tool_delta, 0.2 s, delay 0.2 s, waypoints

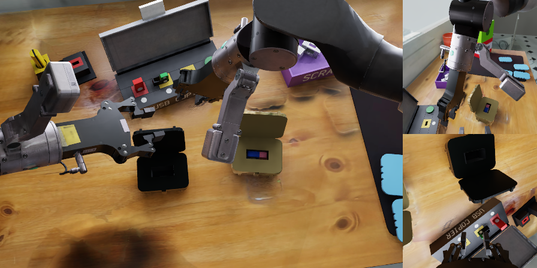R -17 692 337, -43 90 9, -90 -43 8, 27. L -78 602 245, 83 43 35, 39 0 -92, 34. Camera 812, 0 93 36, 100 0 0

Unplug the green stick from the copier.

R472524526510492470501 L500500500500500500500
